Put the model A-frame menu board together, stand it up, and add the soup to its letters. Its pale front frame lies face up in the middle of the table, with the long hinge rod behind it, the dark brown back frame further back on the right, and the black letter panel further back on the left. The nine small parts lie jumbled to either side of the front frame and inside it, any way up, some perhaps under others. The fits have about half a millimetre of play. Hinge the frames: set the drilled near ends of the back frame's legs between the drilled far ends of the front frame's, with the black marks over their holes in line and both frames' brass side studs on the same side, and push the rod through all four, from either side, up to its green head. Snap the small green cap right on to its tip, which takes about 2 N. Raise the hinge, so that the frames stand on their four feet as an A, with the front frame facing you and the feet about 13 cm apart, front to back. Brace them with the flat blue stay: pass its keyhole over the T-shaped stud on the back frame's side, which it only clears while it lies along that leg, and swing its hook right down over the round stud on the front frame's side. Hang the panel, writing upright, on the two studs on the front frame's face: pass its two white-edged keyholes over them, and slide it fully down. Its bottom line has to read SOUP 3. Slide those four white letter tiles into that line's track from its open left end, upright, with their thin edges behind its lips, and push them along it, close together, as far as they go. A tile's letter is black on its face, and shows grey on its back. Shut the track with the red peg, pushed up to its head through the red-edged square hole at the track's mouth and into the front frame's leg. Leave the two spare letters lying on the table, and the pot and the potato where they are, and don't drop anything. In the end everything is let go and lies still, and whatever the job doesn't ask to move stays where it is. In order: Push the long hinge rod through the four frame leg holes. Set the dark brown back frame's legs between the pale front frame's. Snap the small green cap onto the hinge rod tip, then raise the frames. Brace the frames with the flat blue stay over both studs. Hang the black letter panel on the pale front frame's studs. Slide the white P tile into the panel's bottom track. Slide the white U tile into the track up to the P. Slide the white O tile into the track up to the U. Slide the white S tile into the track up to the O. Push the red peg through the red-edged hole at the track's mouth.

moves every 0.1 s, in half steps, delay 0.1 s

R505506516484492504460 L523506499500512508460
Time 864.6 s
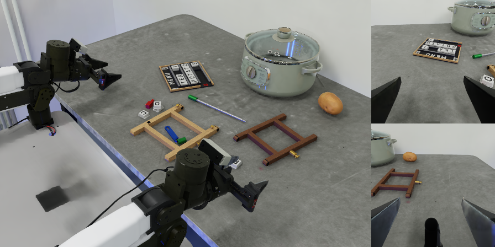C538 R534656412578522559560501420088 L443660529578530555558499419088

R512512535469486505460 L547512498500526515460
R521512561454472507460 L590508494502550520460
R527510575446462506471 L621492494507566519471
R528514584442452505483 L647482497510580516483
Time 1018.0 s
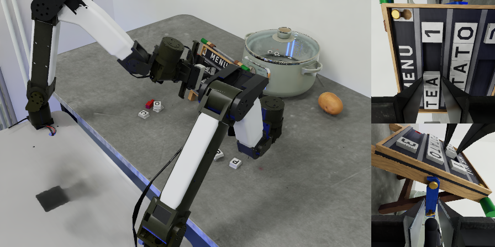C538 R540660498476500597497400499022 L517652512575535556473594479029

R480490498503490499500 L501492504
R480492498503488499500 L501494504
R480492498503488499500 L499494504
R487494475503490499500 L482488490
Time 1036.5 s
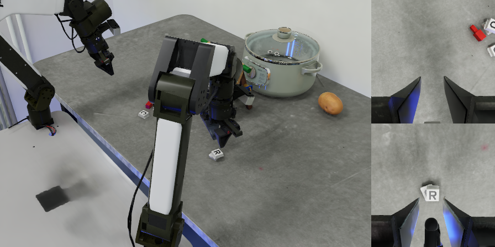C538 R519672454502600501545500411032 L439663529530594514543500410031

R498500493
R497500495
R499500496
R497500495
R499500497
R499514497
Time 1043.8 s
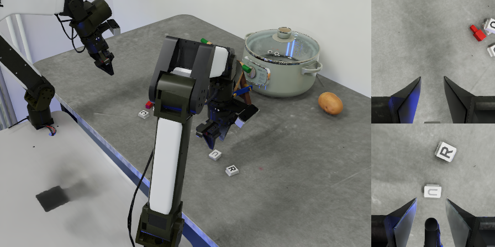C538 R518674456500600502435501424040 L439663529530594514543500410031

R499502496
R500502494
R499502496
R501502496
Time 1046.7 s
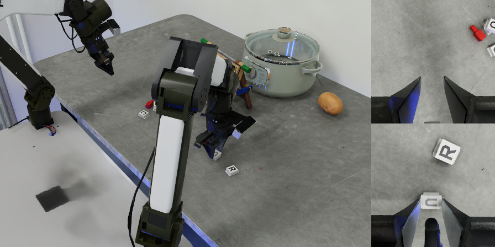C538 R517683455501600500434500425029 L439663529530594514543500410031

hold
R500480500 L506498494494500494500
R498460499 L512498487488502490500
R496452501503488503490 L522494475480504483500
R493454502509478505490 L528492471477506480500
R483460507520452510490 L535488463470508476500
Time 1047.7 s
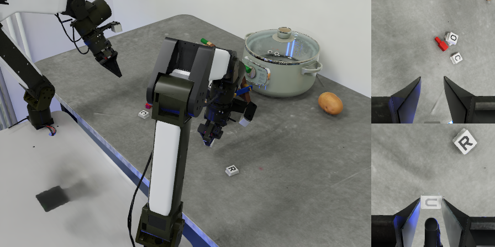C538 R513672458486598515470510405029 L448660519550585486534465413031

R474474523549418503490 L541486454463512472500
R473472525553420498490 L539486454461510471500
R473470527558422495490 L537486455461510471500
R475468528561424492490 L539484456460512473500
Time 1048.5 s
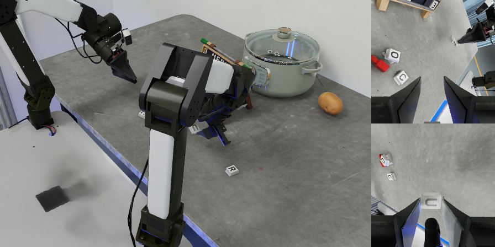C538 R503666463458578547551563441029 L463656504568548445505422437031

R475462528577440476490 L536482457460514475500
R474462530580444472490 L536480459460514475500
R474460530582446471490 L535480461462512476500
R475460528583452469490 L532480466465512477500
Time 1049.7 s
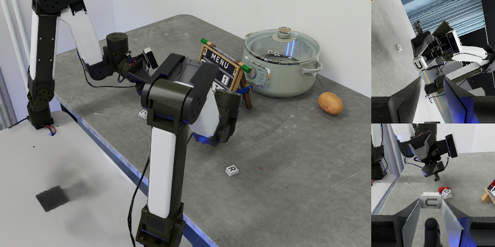C538 R489656475437516576577502564029 L479650485563499423473406479031

R482460511559494472490 L517504486
R488470505537496482490 L511506493
R491480501524498491490 L508506496
R496486499514498496490 L503504499
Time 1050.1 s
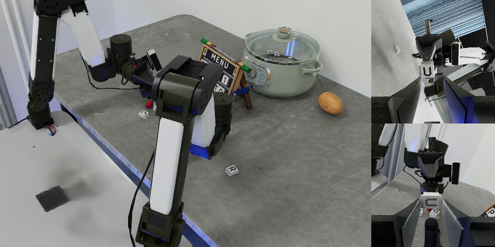C538 R487652477436502577573471562029 L481649483564499423473406479031

R496490499507498498490 L502504501
R496490499 L500504500
R496492499
R496492499 L500504500
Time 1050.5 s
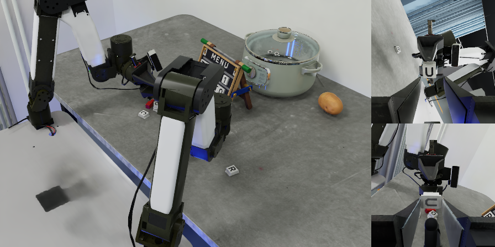C538 R487651477436500577572468561029 L482650482564500423474406479031

R496492499
R498494499
hold
hold
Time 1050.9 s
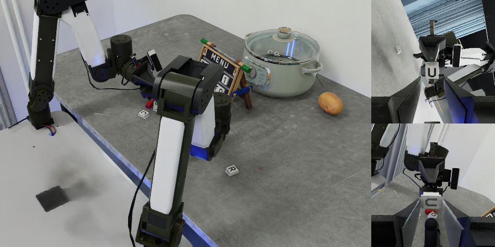C538 R486650477435500576572467561029 L482650483564500423474406479031

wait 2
L507500492
L514498483
L515498484
L516498488
L514498490
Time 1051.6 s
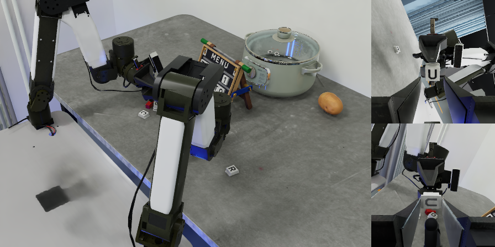C538 R486650477435500576572467561029 L483650480564500423474406479031

L514498490
L511498491
L511498493
L508496494
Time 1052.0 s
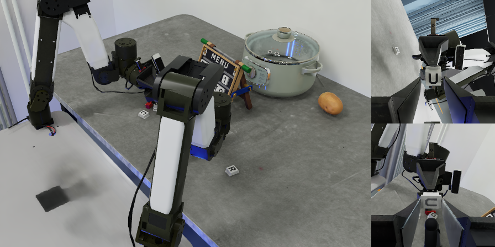C538 R486650477435500576572467561029 L485650478564500423475406479031

L508498496
L505498497
L504498499
hold
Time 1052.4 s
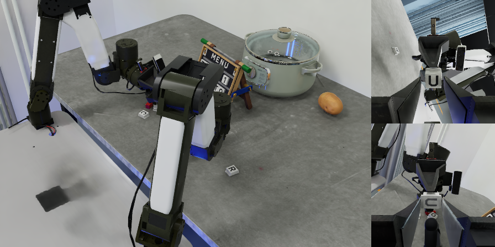C538 R486650477435500576572467561029 L486650477564500423475406479031

L502498501501500498478
L502498501501500498478
L502498501501500498487
L502498501501500498489
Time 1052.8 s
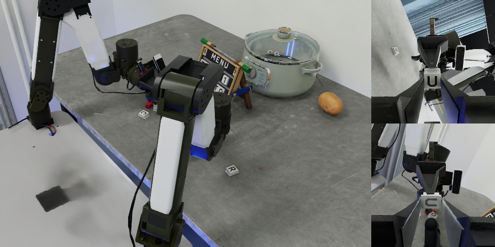C538 R486650477435500576572467561029 L486650477564500423474406479021

L502498501501500498489
L502498501501500498489
hold
hold
hold
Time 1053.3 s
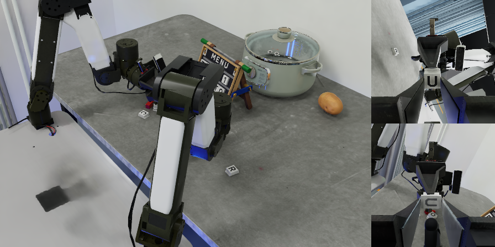C538 R487650477435500576572467561029 L486650477564500423474406478021

hold
R498500499500500500514
R498500499500500500509
R498500499500500500505
R504504501
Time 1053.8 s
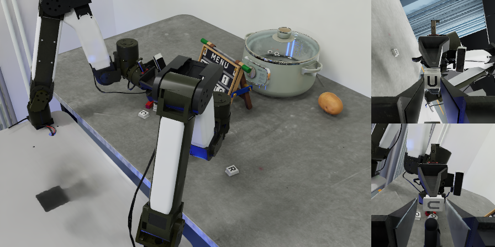C538 R486650477435499576571466561038 L487650477564500424473406478021

R504504501
R504502501
R504502501
R517504484
R529504467
R538502453498500499500 L493502510
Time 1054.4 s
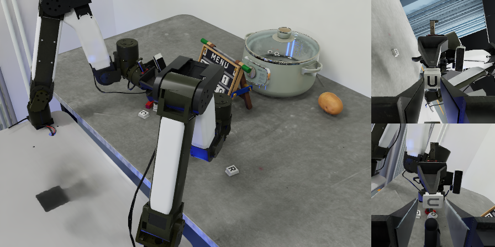C538 R488650476436500576572467561037 L487650477564500424473406478021

R534500450496498499500 L488504519
R533506447472506502500 L493508529512484495490
R534512446449512503500 L503514537526468489490
R537524434431522508500 L517522553545450484490
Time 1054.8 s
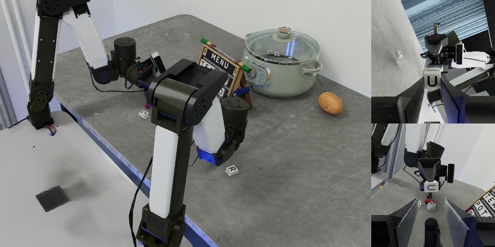C538 R496649467439507579575473561037 L486651481569501427473408473021

R543538423422530509500 L523530568557440484490
R545542416420538509500 L524532577566436489490
R546536414422540507500 L524534579571436495490
R545530416427546507500 L523534580573438502490
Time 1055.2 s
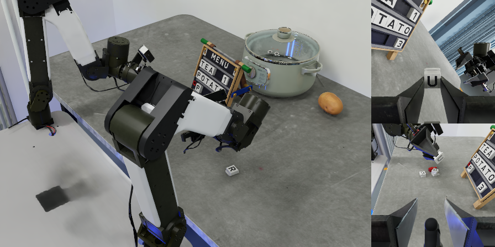C538 R505653453454541579587503549037 L489655492590515459482426435021

R547524416431550506500 L521534582574440506490
R549522417436556503500 L519532581576442513490
R551520417439560502500 L519530581574442519490
R553518418444566499500 L518528583573444527490
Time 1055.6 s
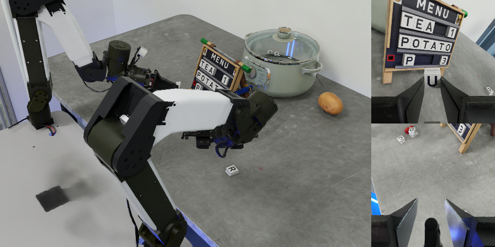C538 R514658438478572566597519513037 L493661506596528503514464408021

R555516418449568497500 L514528584572444531490
R555516418452572492500 L510524568558454530490
R555514418456572486500 L509518553544464526490
R544508438471556487500 L517514541524480516490
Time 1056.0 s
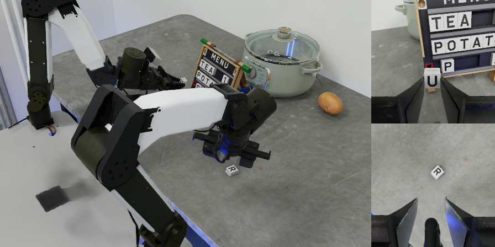C538 R524661423505590543593512465037 L497665518583534544544508411021

R530504457482540490500 L524516537510490507490
R515502478491522495500 L521514525
R510498488495512496500 L519506514
R506498495499506497500 L515502507
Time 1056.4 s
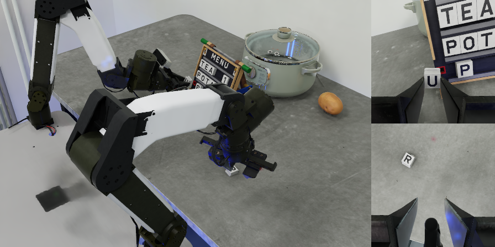C538 R528662416517594529583502445037 L500668524578535552549518415021

R503496499 L509500505
L505500504
L504498501
hold
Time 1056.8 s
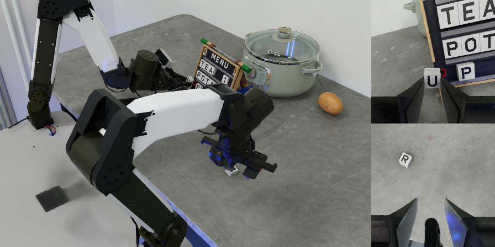C538 R529662415519594528582501442037 L501669525578535552549518415021

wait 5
L503500499498500499509
L505500497
L508502496
L508506496
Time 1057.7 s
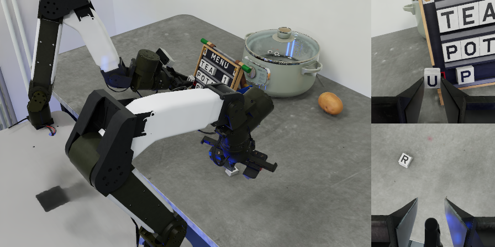C538 R529662415519594528582501442037 L502668525578534552549516415021

L506506495
L503504497
hold
hold
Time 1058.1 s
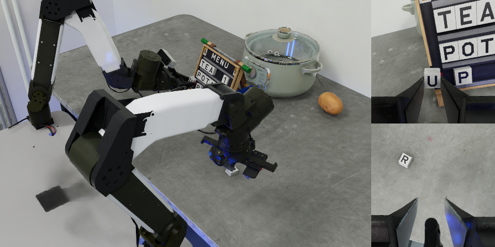C538 R529662415519594528582501442037 L503668525578534552549516415021

L502504494
L505504489
L507500490
L507496492
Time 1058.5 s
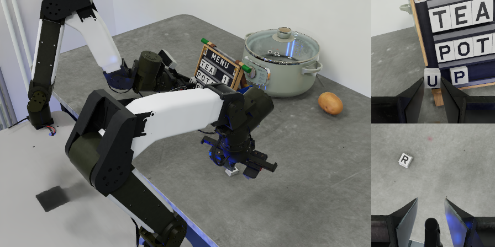C538 R529662415519594528582501442037 L504669524579534551549516414021

L504496495495498496500
L506494494490496493500
L507496492485494489500
L505500489483494488500
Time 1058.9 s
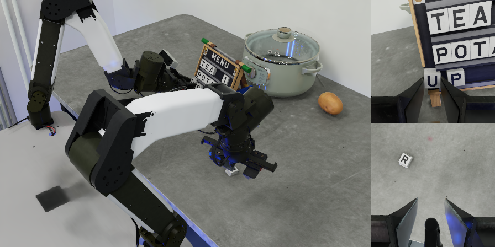C538 R529662415519594528582501442037 L505668523578535552551512415021

L503500490485494489500
L502500492488494492500
L502500494494496494500
L501502496495498496500
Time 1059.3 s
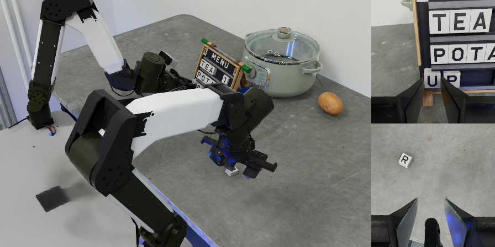C538 R529662415519594528582501442037 L506669521579535551554502416022

hold
hold
hold
hold
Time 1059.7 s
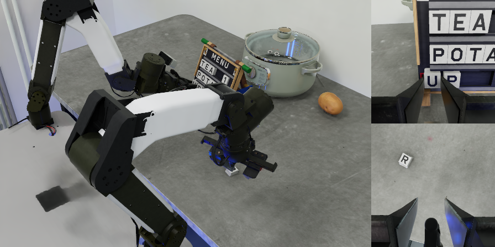C538 R529662415519594528582501442037 L506669521579535551554499416022

L498500499500498500514
hold
L497500501500500500496
L499500502502500501491
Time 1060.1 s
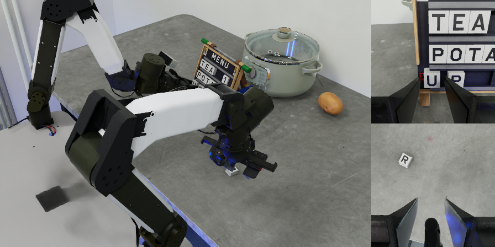C538 R529662415519594528582501442037 L506669520579535551555499416033

L499500502502500501495
hold
hold
hold
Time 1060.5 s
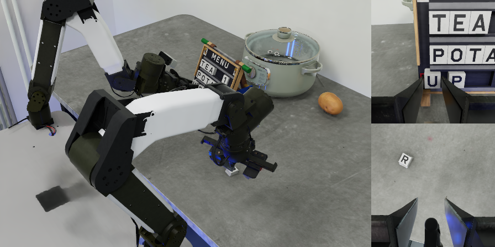C538 R529662415519594528582501442037 L506669521579534551555499416025

L504502493
L508502488499500502500
L508500488
L507498490
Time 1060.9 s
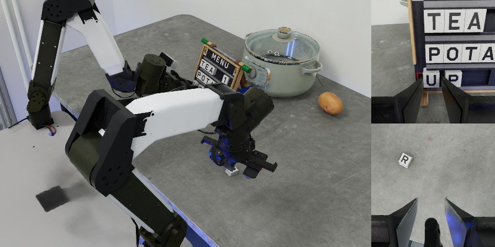C538 R529662415519594528582501442037 L507669519579535551554500416025

L507500490497500501500
L510500488
L507500490
L507500490497500501500
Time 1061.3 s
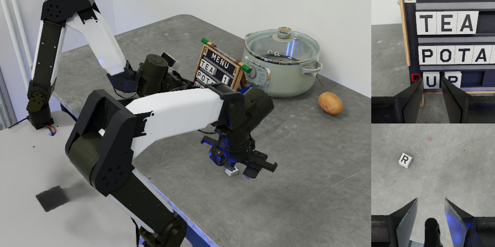C538 R529662415519594528582501442037 L508668518579535551554500416025

L507502492
L504502495
L503502497
hold
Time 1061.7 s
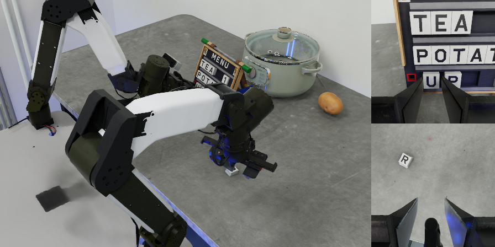C538 R529662415519594528582501442037 L509669517579536551554500416025

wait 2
L485494489
L469488478
L462486480490498505500
L464490487481494507500
L458504493457486516500
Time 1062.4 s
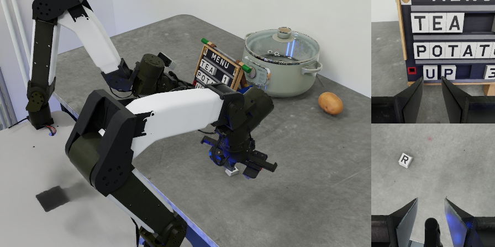C538 R529662415519594528582501442037 L504666513578538549554498416025

L450516493438480523500
L447520494428470530500
L443524495427466534500
L439526494428460536500
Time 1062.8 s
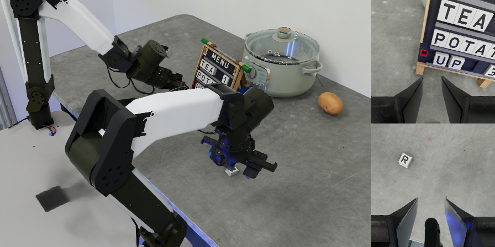C538 R529662415519594528582501442037 L497667512565564541567478429025

L437524493432456538500
L438520491435452541500
L438520491438450544500
L436520491445448548500
